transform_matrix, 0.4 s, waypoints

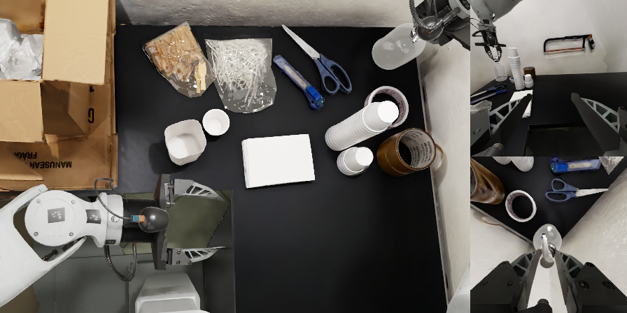R 498 -486 155, 10 -7 -99, 80 59 4, 26. L 160 -87 153, -6 -97 -24, -100 6 0, 81. Camera 145 -2 921, 16 -15 -98, -5 -99 14
right matrix: -0.587 0.803 0.102 0.498 0.801 0.595 -0.072 -0.486 -0.119 0.040 -0.992 0.155; gripper: 0.026
left matrix: -0.011 -0.998 -0.057 0.160 -0.244 0.058 -0.968 -0.087 0.970 0.003 -0.245 0.153; gripper: 0.081

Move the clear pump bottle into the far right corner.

right matrix: -0.586 0.803 0.110 0.498 0.801 0.595 -0.071 -0.486 -0.122 0.046 -0.991 0.154; gripper: 0.055
left matrix: -0.012 -0.998 -0.056 0.160 -0.244 0.058 -0.968 -0.087 0.970 0.002 -0.244 0.153; gripper: 0.082
